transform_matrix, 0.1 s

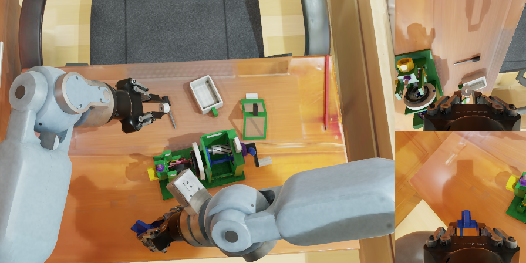R 248 85 59, 7 51 -85, 66 -67 -34, 34. L 468 45 123, 24 -51 -83, 97 10 22, 20. Camera 102 -2 1099, 31 -2 -95, -5 -100 0
right matrix: 0.746 0.662 0.074 0.248 0.540 -0.666 0.514 0.085 0.390 -0.343 -0.855 0.059; gripper: 0.034
left matrix: 0.034 0.970 0.240 0.468 0.854 0.097 -0.512 0.045 -0.520 0.222 -0.825 0.123; gripper: 0.020

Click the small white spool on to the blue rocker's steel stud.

right matrix: 0.745 0.663 0.073 0.248 0.541 -0.665 0.514 0.085 0.389 -0.343 -0.855 0.059; gripper: 0.023
left matrix: -0.143 0.946 0.290 0.452 0.693 0.305 -0.653 0.027 -0.707 0.108 -0.699 0.171; gripper: 0.009
